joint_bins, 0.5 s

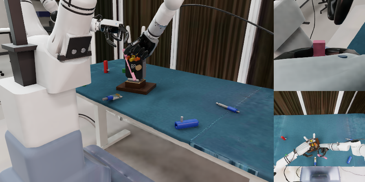R joints 101 -61 -30 -91 -108 42 105, 309 -20 214, -73 60 -32, 68 58 -45, 19, tips -9 99 117, -26 115 147, -24 69 86, -40 74 73, -55 78 62. L joints -50 -60 -11 -115 82 47 -7, 327 29 249, -24 -67 -70, 75 -59 30, 35, tips -12 93 123, 3 124 151, 10 72 83, 28 75 80, 45 79 71. Camera -314 -648 377, 70 63 -35, 67 -74 0

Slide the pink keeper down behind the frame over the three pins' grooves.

128 128 128 128 128 128 128 0 128 128 128 128 128 128 128 128 128 128 128 128 128 128 128 127 119 127 129 127 129 132 76 128 128 128 128 128 128 128 128 128 128 128 128 128 128 128
